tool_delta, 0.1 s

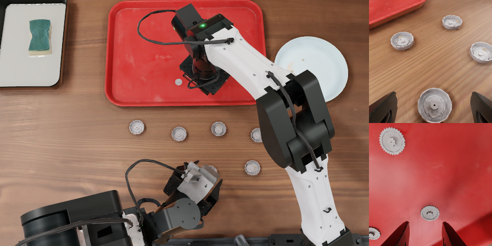R 43 883 375, -1 100 2, 76 2 -65, 29. L 48 874 152, 56 47 69, 77 1 -63, 65. Camera 913, 0 95 30, 100 0 0

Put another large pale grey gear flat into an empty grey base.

R500506513496500500501 L497501504500499501501
